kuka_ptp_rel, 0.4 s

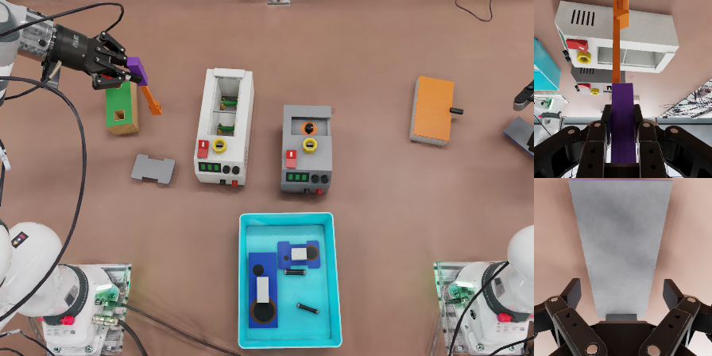R joints -39 19 16 -133 -37 136 -33, 406 -757 45, -27 -25 -93, 67 -75 1, 87. L joints 55 -22 -51 -135 -67 101 -60, 464 329 327, 5 -73 -68, 100 6 1, 24. Camera -38 27 1054, 32 1 -95, -1 -100 -1

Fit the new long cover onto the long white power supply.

R: PTP_REL {A1 0.09, A2 -0.06, A3 -0.04, A4 -0.04, A5 0.07, A6 -0.04, A7 -0.03}
R: GRIP(87.2)
L: PTP_REL {A1 2.93, A2 3.04, A3 1.82, A4 0.67, A5 2.91, A6 0.27, A7 1.87}
L: GRIP(0.0)
